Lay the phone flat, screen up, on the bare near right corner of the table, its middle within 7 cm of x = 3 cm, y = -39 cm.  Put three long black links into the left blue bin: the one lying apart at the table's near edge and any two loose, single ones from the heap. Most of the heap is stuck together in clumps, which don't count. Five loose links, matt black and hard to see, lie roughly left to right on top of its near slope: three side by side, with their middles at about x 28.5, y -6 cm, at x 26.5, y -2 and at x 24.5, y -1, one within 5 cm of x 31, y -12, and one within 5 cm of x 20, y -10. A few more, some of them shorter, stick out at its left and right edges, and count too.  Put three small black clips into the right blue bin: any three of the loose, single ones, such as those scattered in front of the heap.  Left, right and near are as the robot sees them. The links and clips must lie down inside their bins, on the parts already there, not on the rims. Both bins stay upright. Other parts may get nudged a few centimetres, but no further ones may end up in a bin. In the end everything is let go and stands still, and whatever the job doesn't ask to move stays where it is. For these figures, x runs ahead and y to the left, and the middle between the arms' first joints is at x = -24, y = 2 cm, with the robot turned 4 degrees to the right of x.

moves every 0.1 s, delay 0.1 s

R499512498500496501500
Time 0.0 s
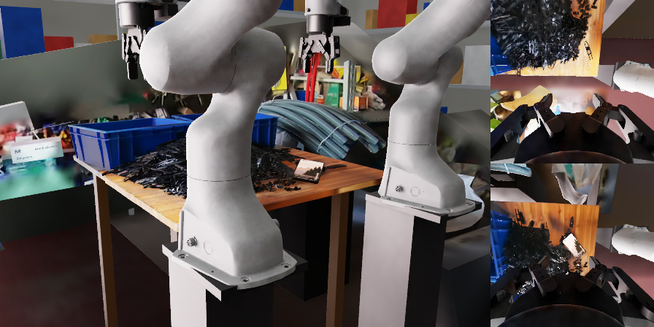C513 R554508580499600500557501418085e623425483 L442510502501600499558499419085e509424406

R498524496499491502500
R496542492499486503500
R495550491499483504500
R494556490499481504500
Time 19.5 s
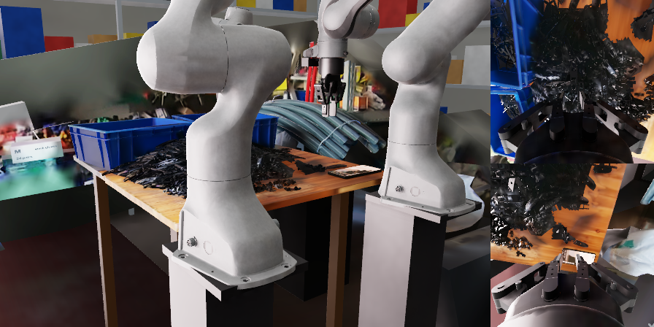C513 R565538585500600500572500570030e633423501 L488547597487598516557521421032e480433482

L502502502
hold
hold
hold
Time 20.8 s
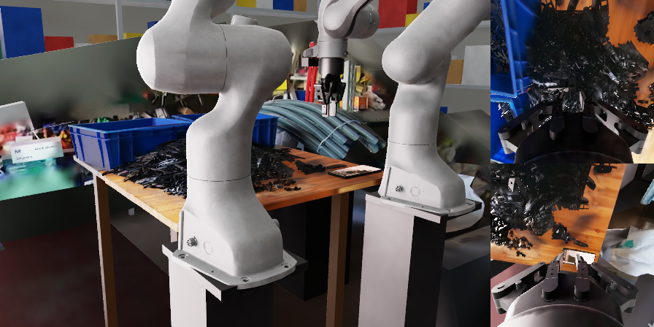C513 R565538585500600500572500570030e633423501 L491555600487598517557521421032e480437487

L501520510
L498518506
L498514503
L500511503
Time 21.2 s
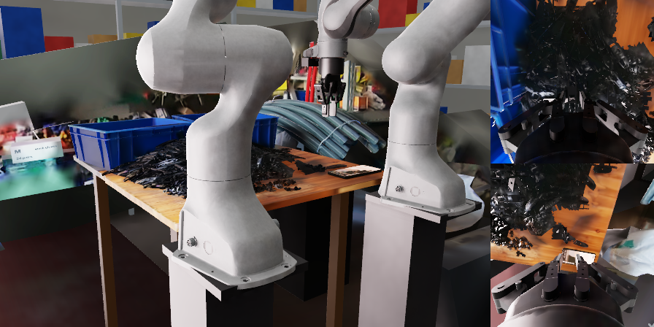C513 R565538585500600500572500570030e633423501 L491563603488598517557521421032e479442493

L499506502
L499503502
hold
hold
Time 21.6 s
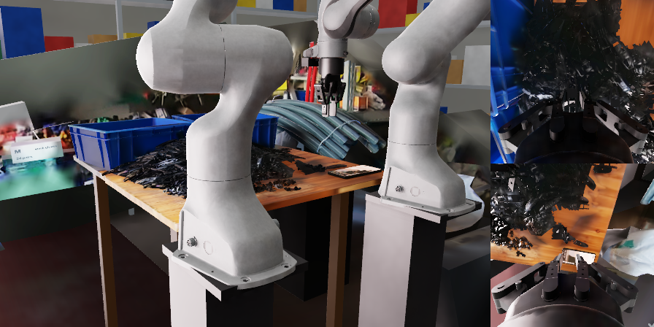C513 R565538585500600500572500570030e633423501 L491564604488598518557521421032e479443494

L500500500500500501468
L499500500500500501468
L500500500500500500472
L499500500500500500481
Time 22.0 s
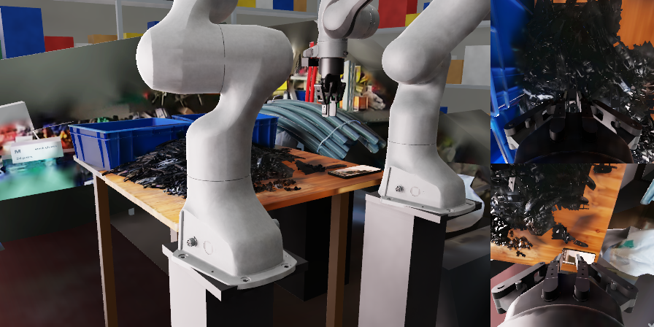C513 R565538585500600500572500570030e633423501 L491564604487598518557522421019e480443494

L500498499500500500482
L501495499500500500482
L501487498
L502480497
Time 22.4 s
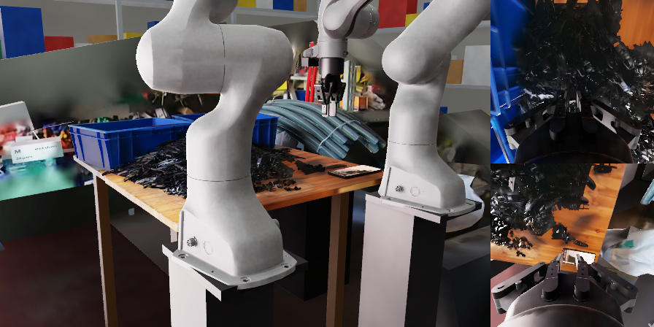C513 R565538585500600500572500570030e633423501 L491562604487597518557522421019e480442493

L502474496
L502473496
L501484497
L501496498
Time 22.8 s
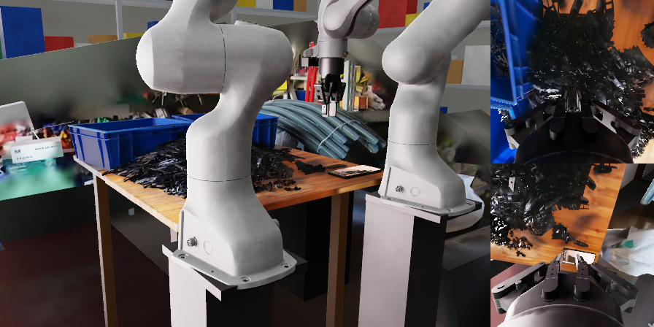C513 R565538585500600500572500570030e633423501 L492553603487597518557523421019e481439489

L501504498
hold
hold
hold
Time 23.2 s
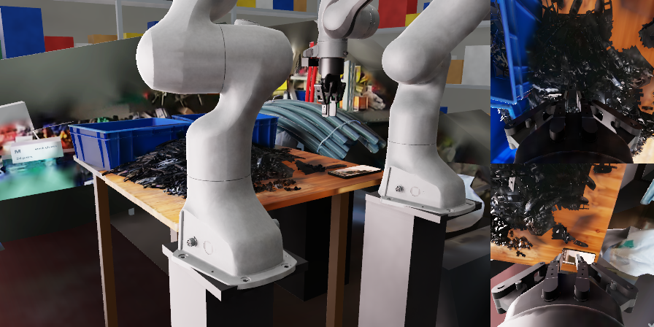C513 R565538585500600500572500570030e633423501 L492553603487598518557522421019e481438489

hold
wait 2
L488492501
L476483502
L455475503500498500490
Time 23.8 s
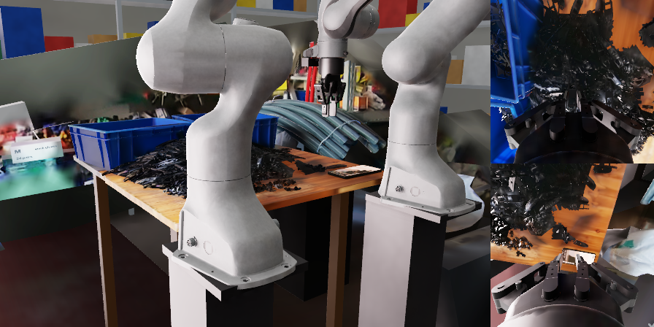C513 R565538585500600500572500570030e633423501 L487550603487597518557522421019e479437487

L447475503
L440480504499498499490
L438484505499498499490
L436488508500498500490
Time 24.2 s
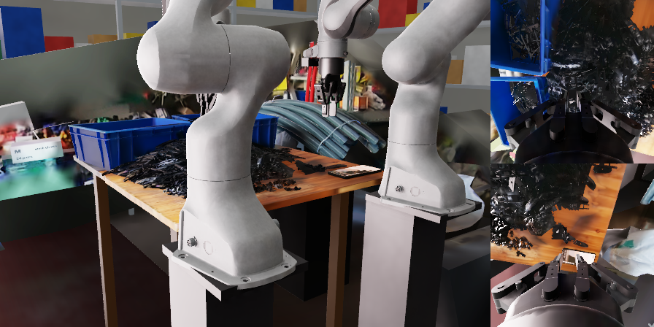C513 R565538585500600500572500570030e633423501 L462541604487598517560522423019e473436484

L437492510500498500490
L437497512499498499490
L436499514499498499490
L435501516500498500490
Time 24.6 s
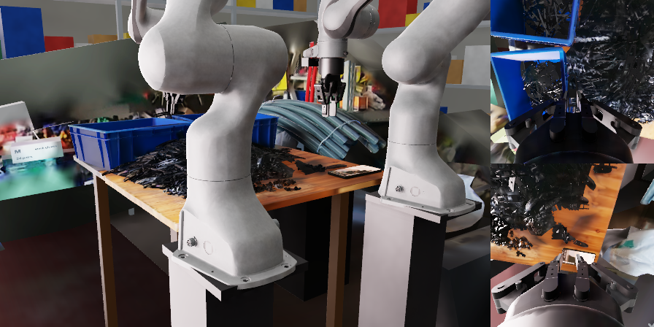C513 R565538585500600500572500570030e633423501 L434538608486598516563521425019e464441486

L436503516500498500490
L437503516499498500490
L435502516499498500490
L444510516
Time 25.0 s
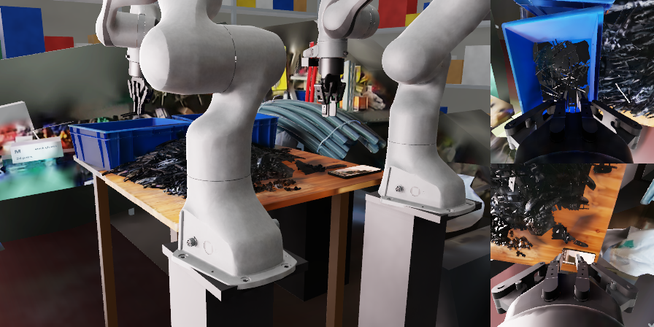C513 R565538585500600500572500570030e633423501 L406539613486598516565521427019e455454493

L453520515500498499490
L471534512
L482540510
L493543507
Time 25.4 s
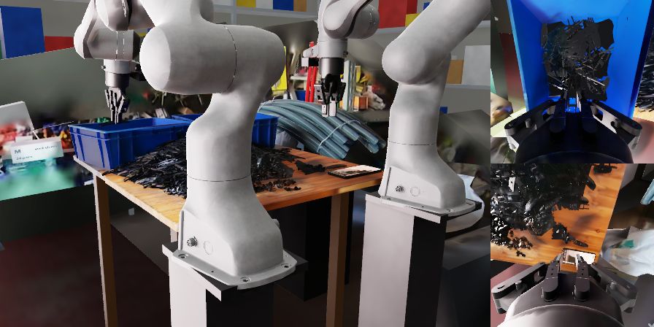C513 R565538585500600500572500570030e633423501 L392552616487598515567520428019e449470499

L496544507
L497536505
L497527504
L498516503
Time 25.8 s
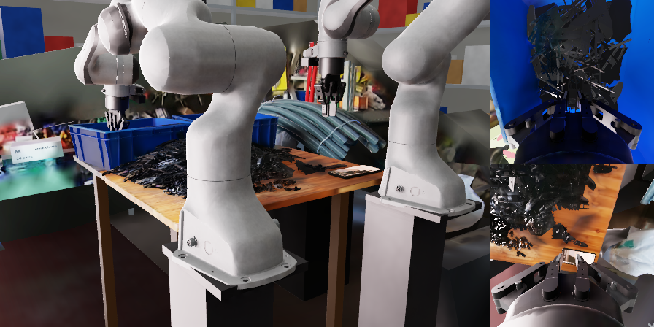C513 R565538585500600500572500570030e633423501 L391568618487598515567520428019e448480502

L499514502
L500509501
L499504501
L499498501500500501514
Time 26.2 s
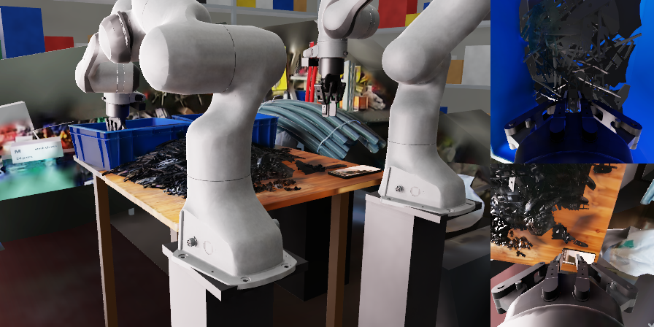C513 R565538585500600500572500570030e633423501 L390571618487598516567520428019e448484503

L500499500499500501514
L501500500499500501514
L500500501500500501506
L500500501
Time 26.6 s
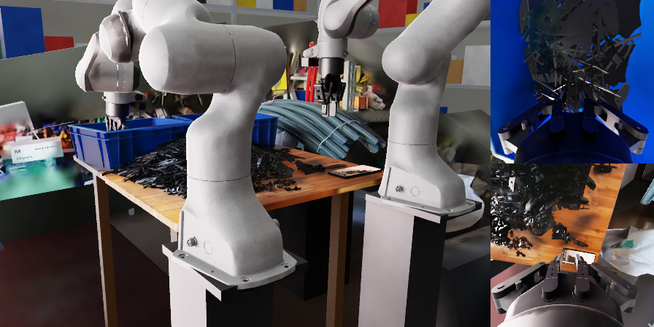C513 R565538585500600500572500570030e633423501 L391571619486598515567521428033e448484503

hold
hold
hold
hold
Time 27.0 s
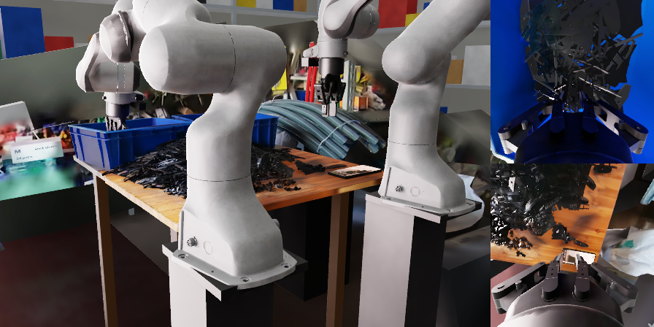C513 R565538585500600500572500570030e633423501 L390571618486598515567521428032e448482503

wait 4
L501486499
L501473498
L503452495
L505443493
L519444489
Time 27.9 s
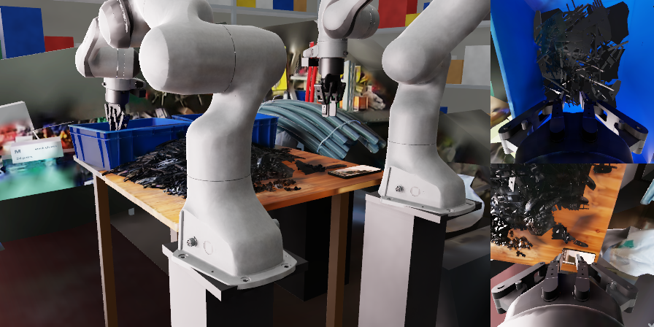C513 R565538585500600500572500570030e633423501 L391557618485598516567522429032e450474500

L531450485
L549472478
L556487474499500499500
L562501472
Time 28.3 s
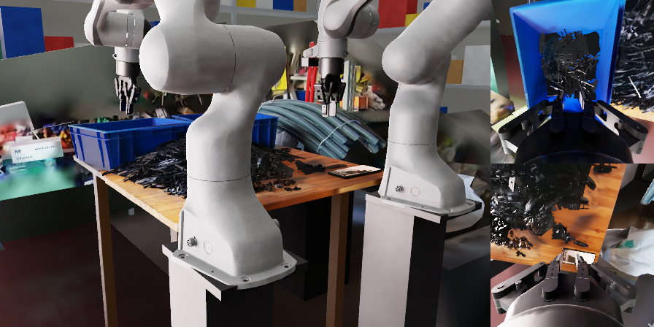C513 R565538585500600500572500570030e633423501 L409538610486598514566520428032e457451491

L561500475
L560500475500499499500
L559501474
L559505475
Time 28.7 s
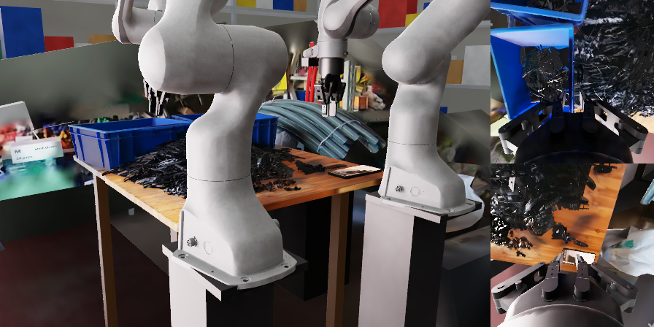C513 R565538585500600500572500570030e633423501 L435539600487598513567519428032e468436483

L559507476
L559511477500499499500
L558512478
L557514479
